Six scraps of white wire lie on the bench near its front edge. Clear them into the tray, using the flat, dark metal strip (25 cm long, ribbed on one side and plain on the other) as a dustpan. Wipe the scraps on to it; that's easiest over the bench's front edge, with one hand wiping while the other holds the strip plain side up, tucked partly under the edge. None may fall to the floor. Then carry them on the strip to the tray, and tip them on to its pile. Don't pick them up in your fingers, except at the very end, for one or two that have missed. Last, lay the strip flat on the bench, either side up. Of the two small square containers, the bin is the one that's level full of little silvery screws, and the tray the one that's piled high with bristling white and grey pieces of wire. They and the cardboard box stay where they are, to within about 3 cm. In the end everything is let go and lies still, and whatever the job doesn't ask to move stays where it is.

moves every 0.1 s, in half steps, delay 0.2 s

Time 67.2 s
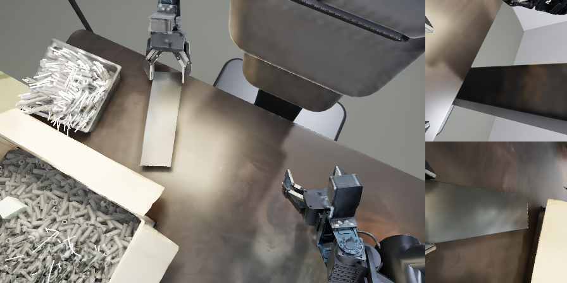C575 R471706347491564424401499511076e482594417 L551684287495555584600500506095e628615249

R505512497
R504510498
R504510498
R504510498e511512496
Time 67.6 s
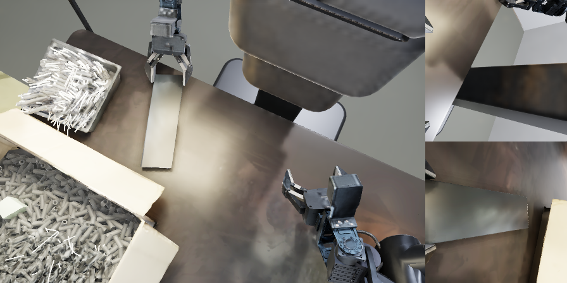C575 R471709347491564424401499511076e483596416 L551684287495555584600500506095e628615249

R504508498e511510496
R499504498
hold
hold
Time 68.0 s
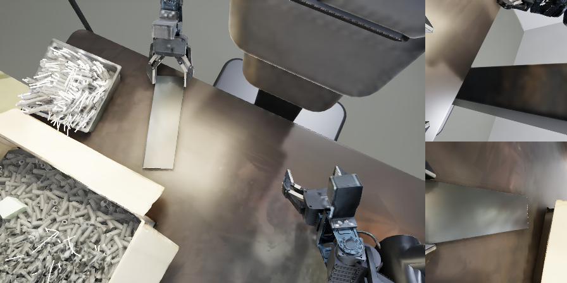C575 R472711347491564424401499511076e484598415 L551684287495555584600500506095e628615249

hold
hold
R503500501499500498520
R503500501499500498520
R502470508500500500517
